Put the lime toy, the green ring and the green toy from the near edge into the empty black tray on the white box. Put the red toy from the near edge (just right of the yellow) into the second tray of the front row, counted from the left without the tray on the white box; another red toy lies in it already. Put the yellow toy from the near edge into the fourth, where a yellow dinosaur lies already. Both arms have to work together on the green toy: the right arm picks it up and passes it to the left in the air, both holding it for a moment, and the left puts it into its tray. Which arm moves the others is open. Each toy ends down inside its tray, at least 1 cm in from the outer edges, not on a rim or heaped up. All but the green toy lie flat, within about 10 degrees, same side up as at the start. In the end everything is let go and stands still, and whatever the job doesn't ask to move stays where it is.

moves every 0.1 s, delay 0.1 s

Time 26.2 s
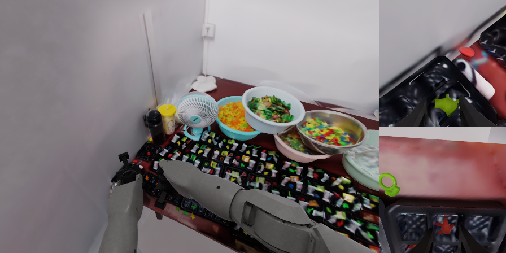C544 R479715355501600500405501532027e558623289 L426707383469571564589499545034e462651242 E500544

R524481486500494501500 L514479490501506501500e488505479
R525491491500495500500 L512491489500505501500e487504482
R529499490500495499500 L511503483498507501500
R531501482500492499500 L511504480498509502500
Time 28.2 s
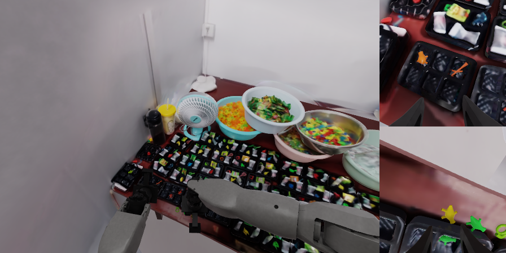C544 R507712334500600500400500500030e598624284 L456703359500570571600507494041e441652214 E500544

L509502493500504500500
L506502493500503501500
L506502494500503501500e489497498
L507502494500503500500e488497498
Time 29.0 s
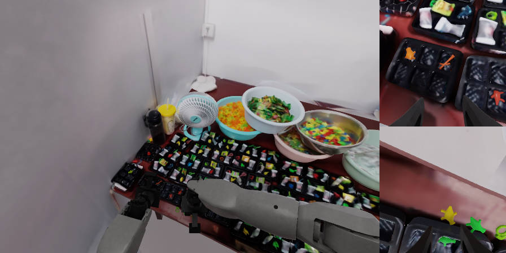C544 R507712333500600500400500500030e598625283 L460703356504570571599507486041e436651212 E500544

L502501498
L502501498
L502501499
hold
hold
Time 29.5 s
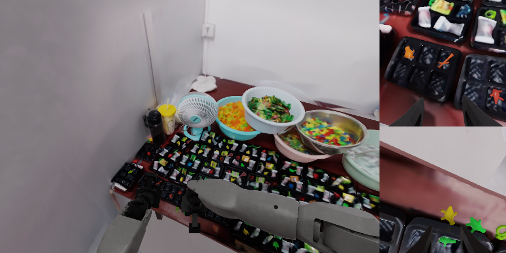C544 R507712333500600500400500500030e598625283 L461704356505570571599507486041e436651212 E500544

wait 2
R498505496
R497509492
R497511492
R499512495
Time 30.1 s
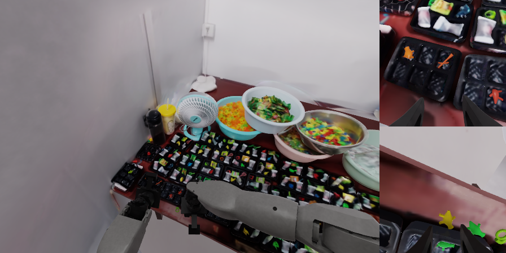C544 R506714332500600500400500499030e597625283 L461704356505570571599507486041e436651212 E500544

R501509500
R501506502
R500504501
R500504499
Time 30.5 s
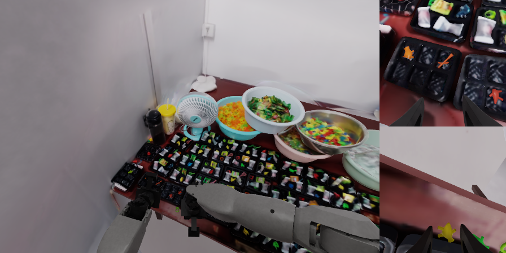C544 R506718332500600500400500500030e596626282 L461704356505570571599507486041e436651212 E500544

R500504498500500499495 Le493498502
R500503499500500499495 Le492498502
R500502499499500500491 L498500500
R499502499499500501491 L495498502
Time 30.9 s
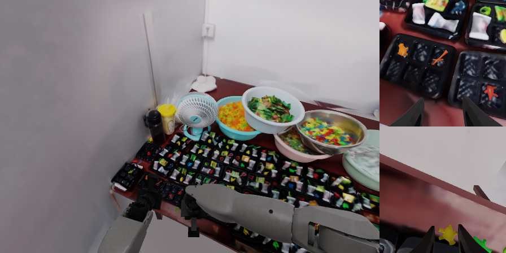C544 R507718332502600500400502500024e595627282 L462705355506571570599507485041e434651212 E500544

R498502499500501501491
R497502499500501502491
R496495497500500502495
R495488494500500502495
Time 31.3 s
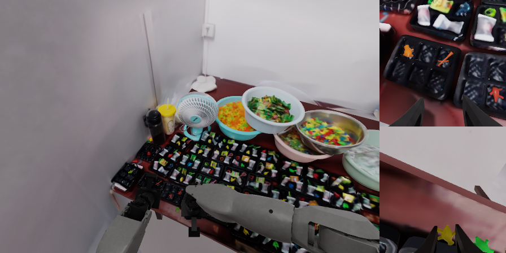C544 R507718332502600500400502500019e596627282 L461704355505570571599507486041e434651212 E500544

R504479496500503501495 L510500496
R512473499500505500505 L520500493
R530482505500510499500 L531500490
R539493506500513500500 L539500487
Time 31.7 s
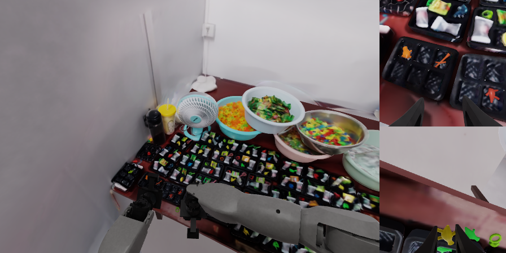C544 R507711329499600500400499504019e600626281 L464703355504570572599508486041e435651211 E500544

R541500505500513499500 L537502486
R541502501500513499500 L535503485
R537502499499512499500 L531503486
R531500498499511500500 L528503487e511502494
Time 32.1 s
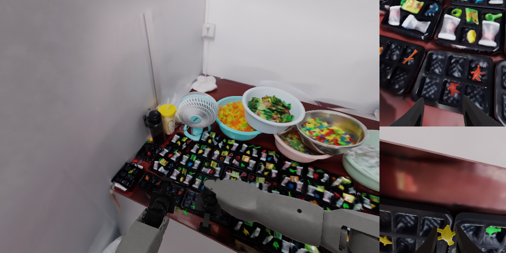C544 R522709332500600501403500523019e609623276 L477702351505570571599508485041e440651209 E500544

R523499501500508500500 L522503489e506501496
R518501500500506500500 L514506491
R515504499499505499500 L505508493
R512505499499504500500 L505510492
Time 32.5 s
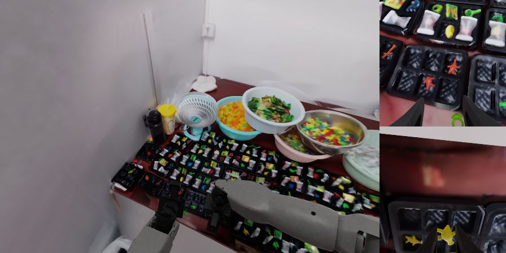C544 R531709332501600500406501534019e615622273 L485704347506570571599507484041e443652207 E500544

R510504500500504500500 L506511491
R509502501500504500500 L506510492
R508501500 L504507495
R504500500 L502506495
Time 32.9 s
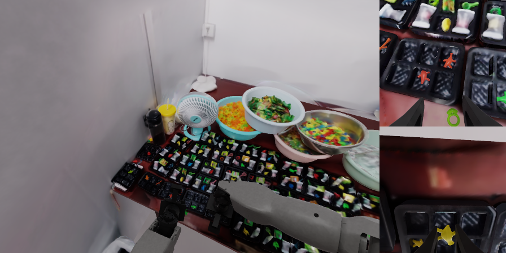C544 R533710332501600500407501537019e617622272 L486706345506570571599507484041e444652206 E500544

L502507495
L502509494
L503509494
L502506496
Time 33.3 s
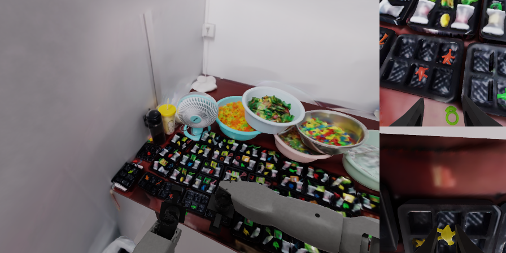C544 R534710332501600500407501538019e617622272 L486708344506570571599507485041e444652205 E500544

L502503497
L502501498
L501501498
L501501498
L502502498
L501501498
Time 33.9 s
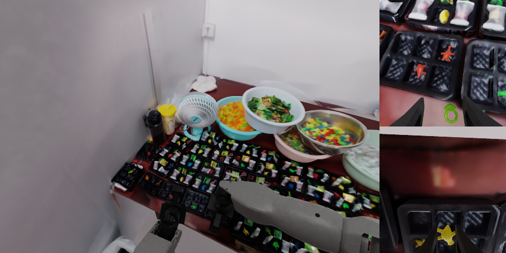C544 R534710332501600500408501538019e617622272 L486709343506570571599507485041e444652205 E500544

Le497499502
hold
hold
L498499501
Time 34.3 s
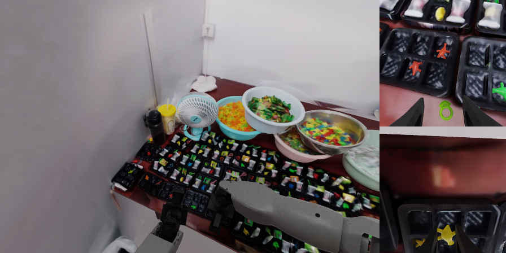C544 R534710332501600500408501538019e617622272 L488710342506570571599507484041e444652205 E500544

L498500501
hold
hold
hold
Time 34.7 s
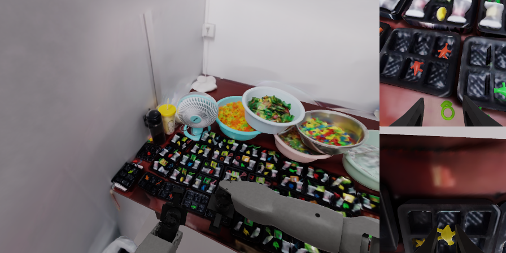C544 R534710332501600500408501538019e617622272 L487710342506570571599507485041e444652205 E500544

hold
L501502498
L502503496500501500500
L503505494
L502504496499501500500
L502503497
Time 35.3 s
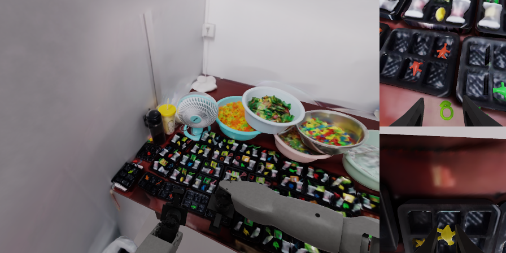C544 R534710332501600500408501538019e617622272 L488710342507570571598507484041e443652205 E500544

L501501498
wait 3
L499505498500501501495
L498510498500501501495
R498506502 L497511497500500500492
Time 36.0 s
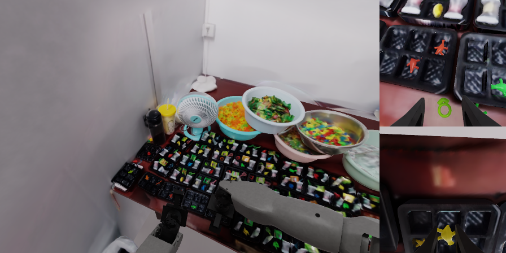C544 R534710332501600500408501538019e617622272 L488712341507570571598507483038e443652204 E500544

R497512503 L498509497500500500495
R498513502 L500506497
R496510499 L500505498
R497508498 L500503498
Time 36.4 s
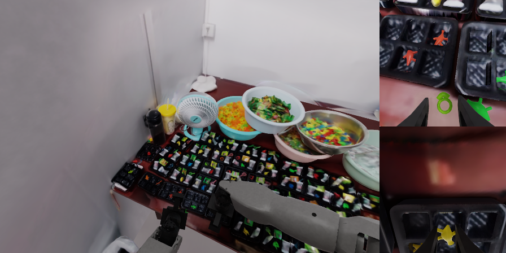C544 R534714333501600500408501540019e616623272 L488715340507571570598507483031e443651204 E500544

R498506498 L501503499
R498503499500499500514 L501503499501500500495
R499502499500499500508 L500503499501500500495
L500501499500500500491
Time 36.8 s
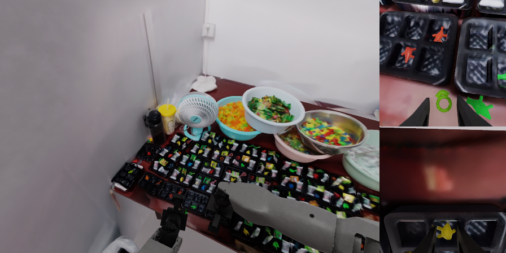C544 R533715333500600500408500540026e615623272 L488716340507570571598507483028e443651204 E500544

L500501499500500500491
R499492499 L500500500500500500491
R499483499 L501500500500500500491
R492477502500500500495 L500494497500500500493
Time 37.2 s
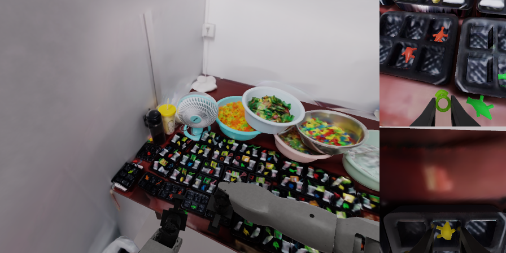C544 R533714332500600500408500539027e615623272 L488716340507570571598508483016e443651203 E500544

R486475506500501500495 L499487495500500500495
R474480512501501500491 L495481498500499500495
R463487513501501501491 L491477504500497500505
R461493508501500501492 L490478507
